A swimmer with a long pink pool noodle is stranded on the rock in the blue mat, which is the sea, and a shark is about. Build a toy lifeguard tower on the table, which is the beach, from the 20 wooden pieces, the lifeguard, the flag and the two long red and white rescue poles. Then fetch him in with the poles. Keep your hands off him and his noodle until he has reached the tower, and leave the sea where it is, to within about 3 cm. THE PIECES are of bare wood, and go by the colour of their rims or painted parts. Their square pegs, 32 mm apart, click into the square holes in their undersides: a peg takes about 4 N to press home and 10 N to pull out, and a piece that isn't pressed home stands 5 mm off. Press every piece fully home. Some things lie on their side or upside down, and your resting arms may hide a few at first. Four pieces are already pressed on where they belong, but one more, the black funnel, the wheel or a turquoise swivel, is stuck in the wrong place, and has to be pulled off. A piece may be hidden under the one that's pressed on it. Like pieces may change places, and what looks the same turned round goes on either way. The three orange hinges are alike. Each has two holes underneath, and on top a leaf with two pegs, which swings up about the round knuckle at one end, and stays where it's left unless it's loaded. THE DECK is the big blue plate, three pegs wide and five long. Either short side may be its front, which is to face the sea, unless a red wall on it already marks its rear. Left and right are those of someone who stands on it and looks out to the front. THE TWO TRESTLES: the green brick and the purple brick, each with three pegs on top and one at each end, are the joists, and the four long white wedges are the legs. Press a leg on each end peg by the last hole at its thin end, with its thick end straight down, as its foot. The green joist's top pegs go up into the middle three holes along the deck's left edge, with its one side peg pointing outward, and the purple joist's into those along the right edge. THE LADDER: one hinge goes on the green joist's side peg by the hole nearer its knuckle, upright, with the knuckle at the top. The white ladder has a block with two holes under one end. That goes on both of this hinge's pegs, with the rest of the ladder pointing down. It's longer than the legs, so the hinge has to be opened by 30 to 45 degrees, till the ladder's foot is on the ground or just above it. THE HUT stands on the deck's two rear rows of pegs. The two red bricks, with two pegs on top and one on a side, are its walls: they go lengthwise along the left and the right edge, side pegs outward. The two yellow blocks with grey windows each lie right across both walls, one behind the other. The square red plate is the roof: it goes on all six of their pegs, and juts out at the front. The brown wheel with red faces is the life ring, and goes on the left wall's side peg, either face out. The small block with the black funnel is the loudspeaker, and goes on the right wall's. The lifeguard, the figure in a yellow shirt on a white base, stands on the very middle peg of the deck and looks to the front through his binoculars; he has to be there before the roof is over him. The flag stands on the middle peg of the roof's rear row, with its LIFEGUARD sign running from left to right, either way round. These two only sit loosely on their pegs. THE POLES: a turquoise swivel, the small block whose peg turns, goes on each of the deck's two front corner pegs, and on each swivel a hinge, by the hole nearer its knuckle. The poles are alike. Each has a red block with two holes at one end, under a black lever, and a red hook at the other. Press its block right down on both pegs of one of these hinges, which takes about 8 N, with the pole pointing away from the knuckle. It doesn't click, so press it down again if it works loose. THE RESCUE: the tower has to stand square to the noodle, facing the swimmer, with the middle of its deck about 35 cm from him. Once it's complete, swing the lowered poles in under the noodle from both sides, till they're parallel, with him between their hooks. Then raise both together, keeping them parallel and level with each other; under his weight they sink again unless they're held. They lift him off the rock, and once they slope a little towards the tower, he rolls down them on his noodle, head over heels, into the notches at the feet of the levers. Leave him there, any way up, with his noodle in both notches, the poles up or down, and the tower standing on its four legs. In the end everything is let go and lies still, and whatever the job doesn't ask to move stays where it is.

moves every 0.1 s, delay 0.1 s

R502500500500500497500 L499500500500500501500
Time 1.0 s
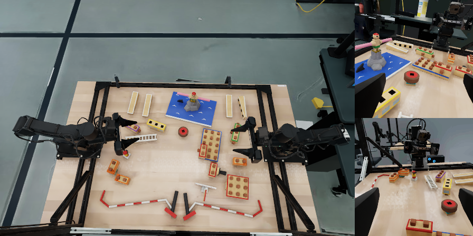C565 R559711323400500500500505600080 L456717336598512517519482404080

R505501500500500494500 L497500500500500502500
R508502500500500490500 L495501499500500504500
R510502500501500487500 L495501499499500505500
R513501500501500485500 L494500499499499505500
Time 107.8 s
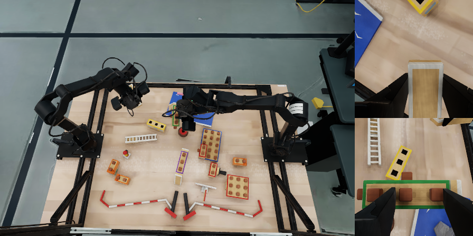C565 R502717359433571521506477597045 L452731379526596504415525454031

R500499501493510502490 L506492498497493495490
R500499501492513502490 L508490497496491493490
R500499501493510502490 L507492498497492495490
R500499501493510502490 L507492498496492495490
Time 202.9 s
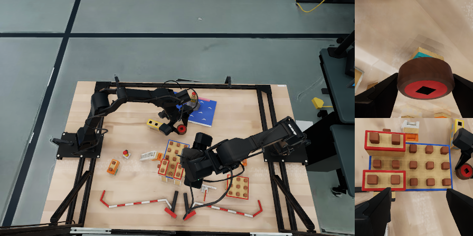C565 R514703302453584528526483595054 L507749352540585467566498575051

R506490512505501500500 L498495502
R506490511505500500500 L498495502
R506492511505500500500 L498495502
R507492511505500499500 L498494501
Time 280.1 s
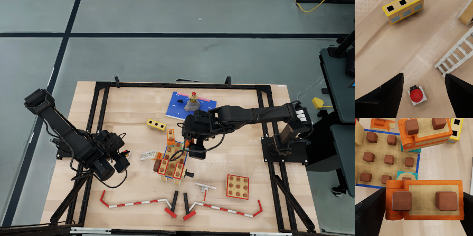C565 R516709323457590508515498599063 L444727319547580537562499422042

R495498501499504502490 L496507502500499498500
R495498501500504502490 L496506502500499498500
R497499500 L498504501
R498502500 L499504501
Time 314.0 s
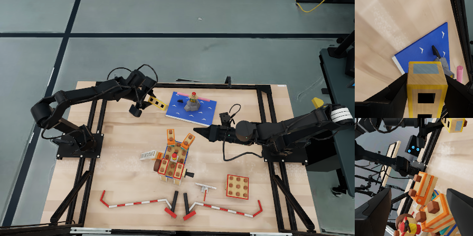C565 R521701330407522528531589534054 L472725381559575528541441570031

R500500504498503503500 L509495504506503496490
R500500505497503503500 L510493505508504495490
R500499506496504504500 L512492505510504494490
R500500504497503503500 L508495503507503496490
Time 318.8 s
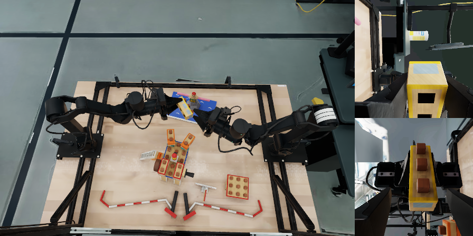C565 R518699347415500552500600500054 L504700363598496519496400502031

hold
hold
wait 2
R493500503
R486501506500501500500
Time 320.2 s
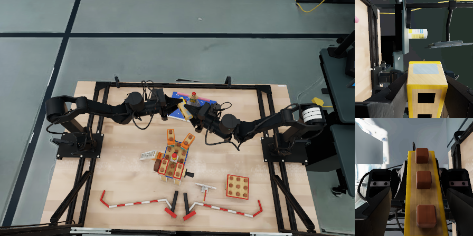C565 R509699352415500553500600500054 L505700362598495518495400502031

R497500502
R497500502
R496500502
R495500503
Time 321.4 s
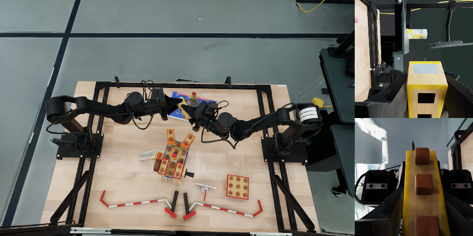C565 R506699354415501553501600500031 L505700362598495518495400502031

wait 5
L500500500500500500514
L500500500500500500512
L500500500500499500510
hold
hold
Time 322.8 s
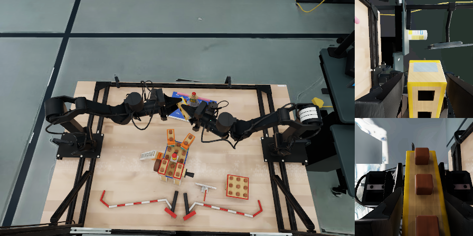C565 R506699354415501553501600500031 L503700362598495519495400502042

L486501496
L486500497
L485501497
L485500497
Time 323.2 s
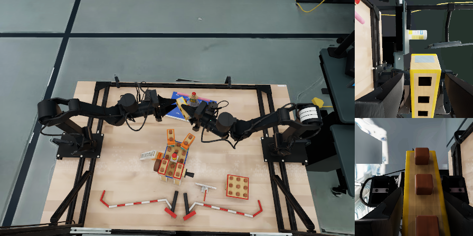C565 R506699354415501553501600500031 L497700361598495519495400501042

L487501496
R497497498502500498490 L491500492502502502500
R494494497504499496490 L493500489505503504500
R492493496505499496490 L493500487506503504500
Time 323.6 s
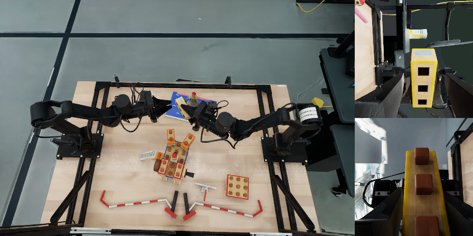C565 R505699353415502553504600503031 L492700358598497517497400499042

R492491494505498496490 L495500488507502503500
R491489494506498495490 L497499488507502503500
R490490494506498494490 L498499489506502503500
R492490496505499495490 L499500491505502503500
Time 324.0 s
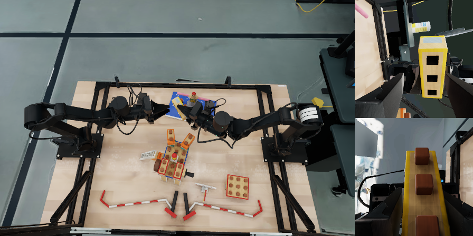C565 R501696351414504551511599510031 L491700353599500513501401489042

R493491495505498495490 L499500490506503503500
R492489493506498494490 L498499488508503503500
R492489493507498494490 L498499487508503503500
R492488493507498494490 L498500487508503504500
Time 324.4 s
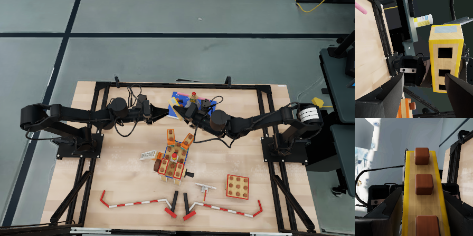C565 R498693349413507549517597517031 L490700350600502509504402481042

R495493496504498497490 L499500493505502503500
R495493495504498496490 L498499492505502502500
R495492493506498494490 L498499489507503502500
R494489492507498494490 L497500485509504503500
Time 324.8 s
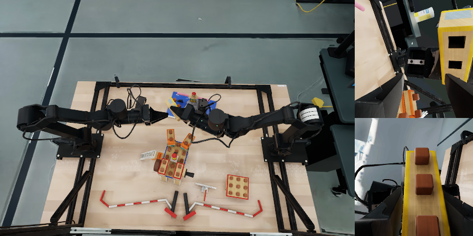C565 R496690347412509547523594525031 L489699346600506506507404473042

R494489492506498495490 L497500487509504503500
R494489492506497494490 L497500488509504503500
R494489491507497493490 L497500487509504503500
R495489489508497493490 L497500486509504503500
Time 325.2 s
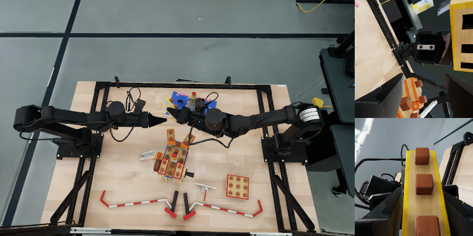C565 R494686344412512545530589534031 L488699341600509501509409460042

R496492491506497495490 L497500488508504503500
R496492491506497495490 L496499489508504503500
R496491490507497494490 L496500487509505503500
R496490488508496493490 L496500486510505503500
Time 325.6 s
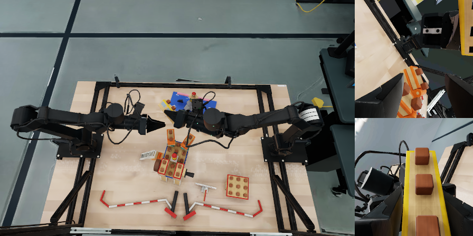C565 R492683340411516542535583543031 L486699336599514496510414449042

R497493491506497494490 L496499489508504502500
R498494491506497494490 L496499489508504501500
R498494489507496494490 L495500489509504502500
R498492486508496493490 L494501486511505502500
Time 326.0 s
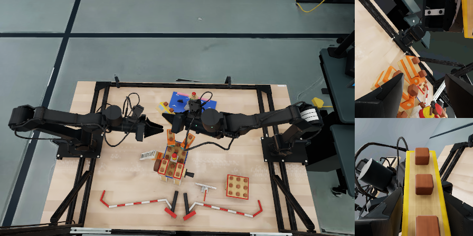C565 R491680336410520539540575552031 L485699331598517491508421439042

R498494490506497495490 L495500490508504502500
R498495489506497495490 L495500490508504502500
R498496488507496494490 L494500489509505502500
R499495485507496493490 L493501487510506502500
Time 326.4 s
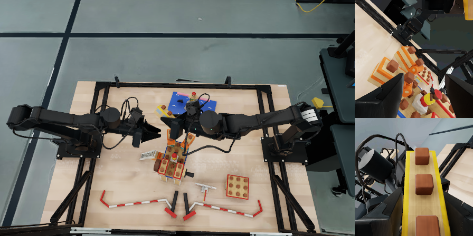C565 R490678331410524536543565563031 L482699326597522486505431428042

R500496490505497495490 L495500491507504501500
R499497490505497495490 L495499491507504501500
R499498487507496494490 L494499490508505501500
R499499484508495493490 L493500489510506501500
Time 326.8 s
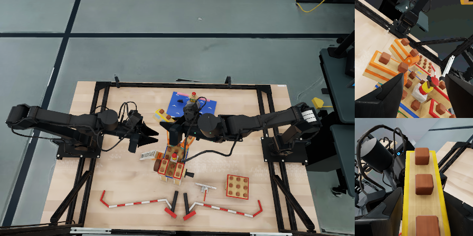C565 R490677327410528534544558569031 L480699322595525482502438421042

R500500487506496495490 L494500491508504501500
R500501488505497495490 L494500492507504501500
R500502486505497495490 L494500492508504500500
R500501485506496495490 L493500492508505500500
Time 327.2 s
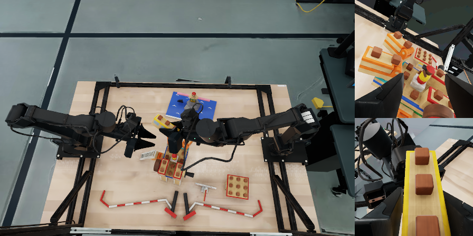C565 R490677321411532532544548576031 L478699319594528479497448415042

R500502485506496495490 L493500490508505501500
R500501490504497496490 L495500494505503501500
R500503491504498497490 L495500494505504500500
R500504489504497496490 L495499495506504500500
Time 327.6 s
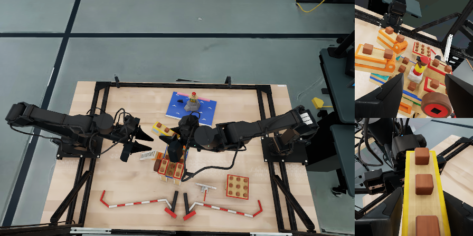C565 R490678316411536529543540581031 L475700316592531476492456411042

R500506486505496495490 L494501493507504501500
R500505485505496496490 L494500494507504500500
R500505485505497496490 L494500494506504500500
R500503491503498497490 L496500496504502500500
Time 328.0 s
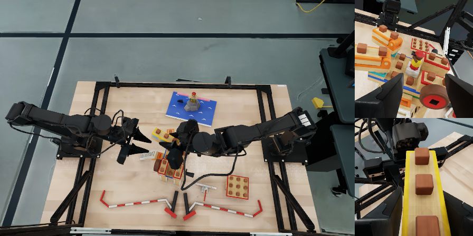C565 R490681311412539528541532585031 L473700313590534473486464408042

R501504492503498497490 L496500495504503500500
R501505490504497497490 L495500495505504500500
R501508487505497496490 L494500495506504500500
R501507486505497496490 L494500494506504500500
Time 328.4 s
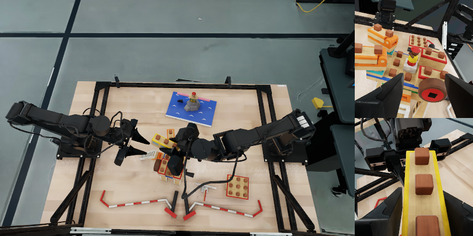C565 R491683307413542526539526588031 L471700312589536471482470406042

R501507487504497496490 L493500494506504500500
R500504490503497498490 L495500496505503500500
R501505491503497498490 L496500496505503500500
R501508490504497497490 L495500496505503500500
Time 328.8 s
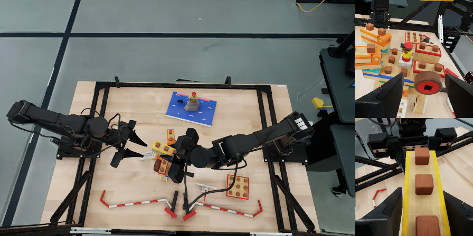C565 R491685302414545525537519591031 L469700309587538469477477406042

R501510489504497496490 L494500496505504500500
R501511488505497496490 L494500496505504500500
R502510488505497497490 L494500496505504499500
R502509489504497497490 L494500495505504499500
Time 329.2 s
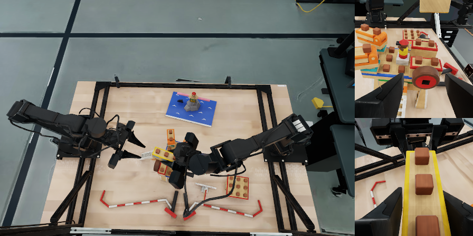C565 R492689298415547524533512593031 L466700308586540467471483406042

R501506493502498498490 L496500497504502500500
R501507495502499499490 L497501498503501500500
R501510495503499499490 L497500499503502500500
R501514493503498498490 L496500498503503500500
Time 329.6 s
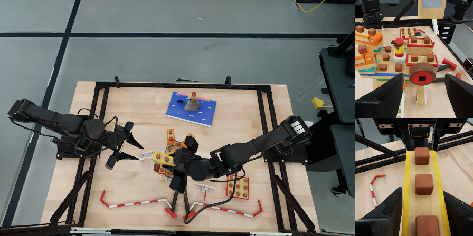C565 R493692295416549524531508595031 L465700307585541466468488406042

R501514493502498498490 L496500497503503500500
R502513494502498498490 L496500497503502500500
R502512494503498498490 L497500498503502500500
R501511494503498499490 L497500498503502499500
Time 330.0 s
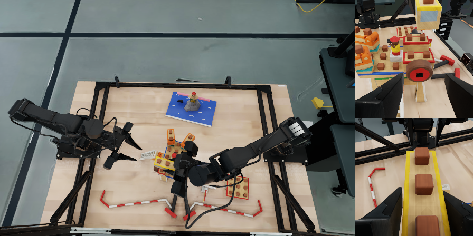C565 R493698293417550523529504596031 L463701306583543465464492407042

R501510494 L497499498503502499500
R501507497501499499490 L498499499
R501506499
R500506499
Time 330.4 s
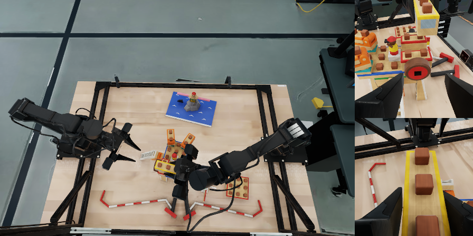C565 R494701291417551522527501596031 L462701305582544464462495408042

R500507500
R500507500
R500506499
R500505499
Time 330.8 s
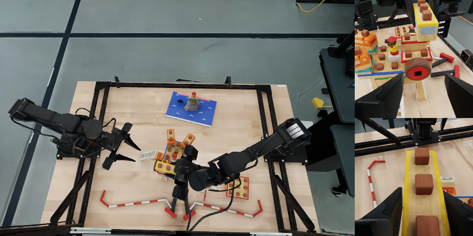C565 R494704291417551522527501596031 L462701305583544464462496408042

R501505499
R501505500
R501505500
R500504500
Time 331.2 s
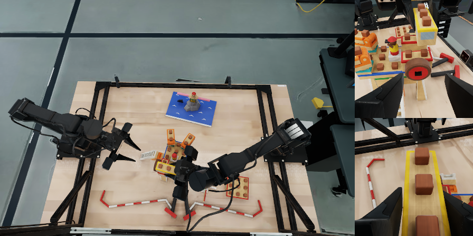C565 R494706291417551522527501596031 L462701305583543464462496408042

R500504499
R500505500
R501505499
R501505499
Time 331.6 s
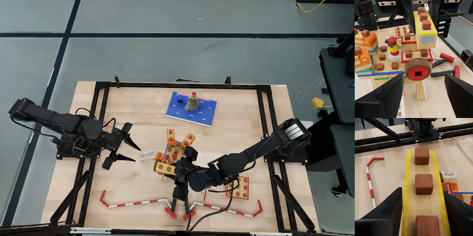C565 R494708291417551522527501596031 L462701305583543464462496408042

R500504500
R500504500
hold
hold
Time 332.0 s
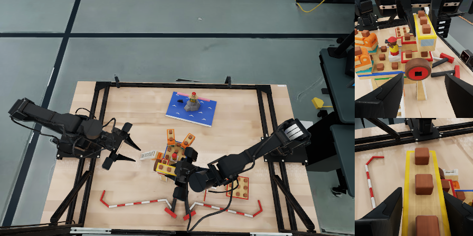C565 R494710291417551522527501596031 L462701305583543464462496408042

hold
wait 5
R500501501501500500490
R501501501
R501504500
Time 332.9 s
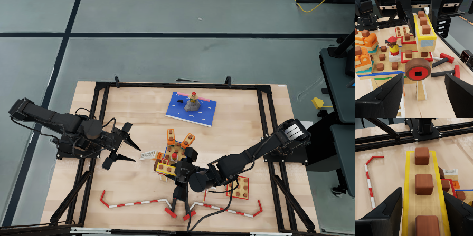C565 R494710291417551523527501596031 L462701305583543464462496408042

R501505500
R500504500
R500505501
R500504500
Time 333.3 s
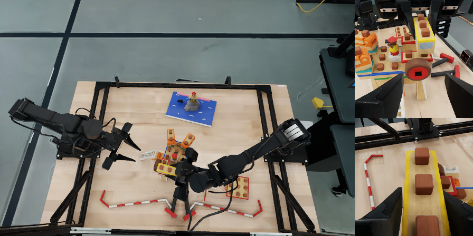C565 R494711291417551523527500596031 L462701305583543464462496408042

R500504500
R500505500
R499505500
R500506500
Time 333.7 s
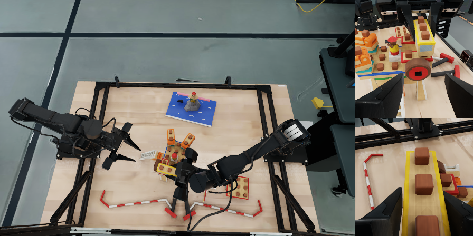C565 R494713291417551523527500596031 L462701305583543464462496408042

R500506501
R501507501501499499490
R501509500
R501511500501499497490
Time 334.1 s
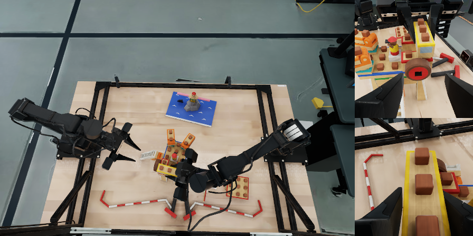C565 R494714291416550523526501596031 L462701305583543464462496408042

R502513501501500496490
R503514500502500496490
R503516501502500496490
R503515501502499496490
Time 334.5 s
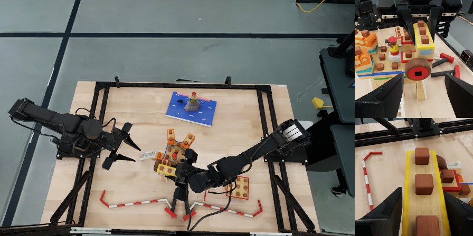C565 R494715291417551523526500596031 L462701305583543464462496408042

R503517501502499495490
R503519501502499495490
R503519501502500495490
R504519501502500495490
R503516501502499496490
R502509501501499497490
R501504500500500499490
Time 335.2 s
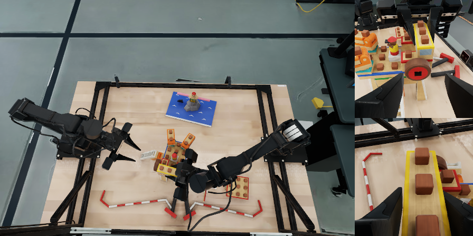C565 R494715291417550523527500596031 L462701305583543464462496408042

R501502500
R500500500500500499490
R499496500500500501490
R499493500500500502490
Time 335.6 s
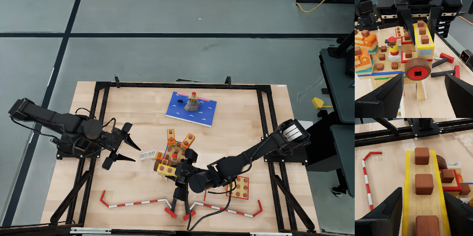C565 R494715291417551523527500596031 L462701305583543464462496408042

R500497500
hold
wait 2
R500499500500500500515
R500499500500500500515
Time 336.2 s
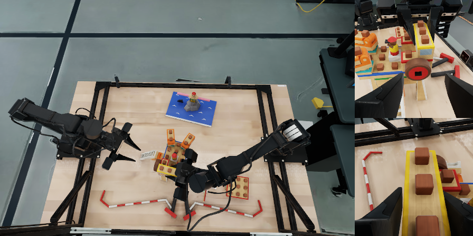C565 R494715291417551523526500596031 L462701305583543464462496408042

R500499500500500500513
hold
hold
hold
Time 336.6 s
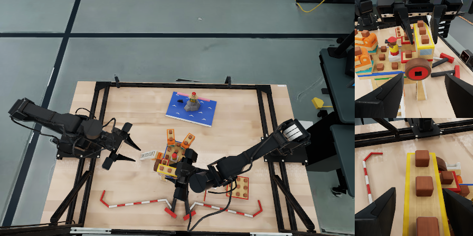C565 R494714291417551523526500597045 L462701305583543464462496408042

hold
R507496498
R514492496
R522488494
R526485493
R523488494
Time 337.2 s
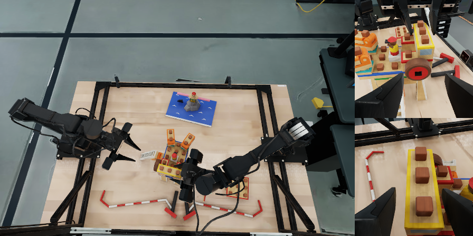C565 R501711289417551523526499597045 L462701305583543464462496408042

R518490495
R514494496
R512496496
R511498495499499499500
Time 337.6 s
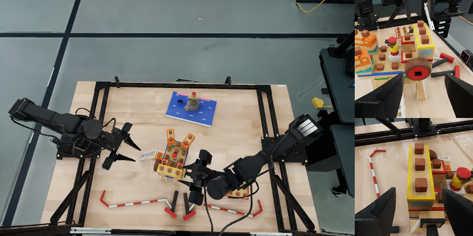C565 R508706287417551523526499597045 L462701305583543464462496408042

R511499494
R511501494
R511502495499500499500
R514503495499499498500
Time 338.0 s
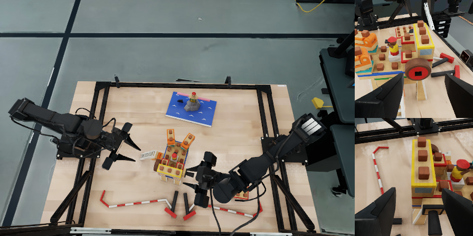C565 R512706285417552522525500597045 L462701305583543464462496408042

R515503494499499498500
R522508490498498496514
R528510487498498496514
R532512488498498495508
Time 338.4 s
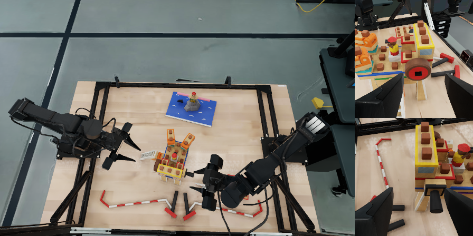C565 R520708282419555519523501597054 L462701305583543464462496408042

R533513488498497495500
R531513490498497495500
R531515492498498495500
R532516493499498495500
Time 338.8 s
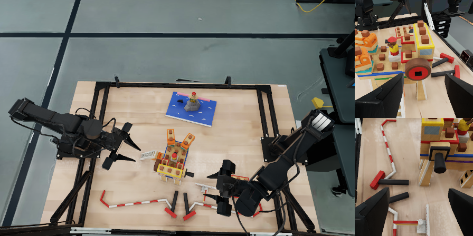C565 R533713278422561515520502598058 L462701305583543464462496408042

R534517494499498495500
R522511496499499497500
R521511499499499497500
R527514500500499496500
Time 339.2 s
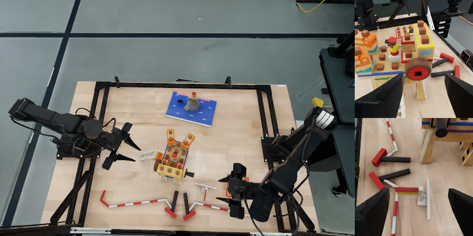C565 R544718276425565512518503598058 L462701305583543464462496408042

R534518499500498495500
R522511499500499497500
R520512501500499497500
R523516503500499497500
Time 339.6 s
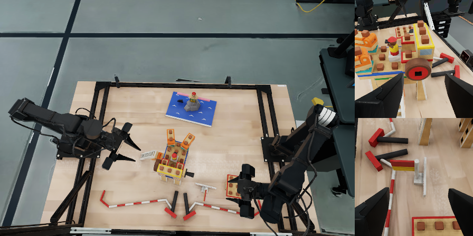C565 R554723276428569511517501599058 L462701305583543464462496408042

R526519504501499497500
R520515503500499497500
R514513502
R509513502
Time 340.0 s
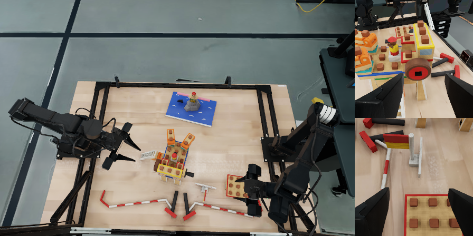C565 R563730277431571511515500599058 L462701305583543464462496408042

R507512501
R505509501
R504507501501500499500
R503506501
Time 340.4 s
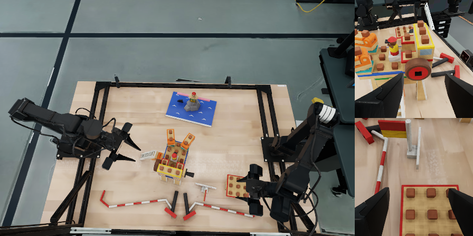C565 R566734278431572510515500599058 L462701305583543464462496408042

R503505500
R503505500
R503505500
R503505501
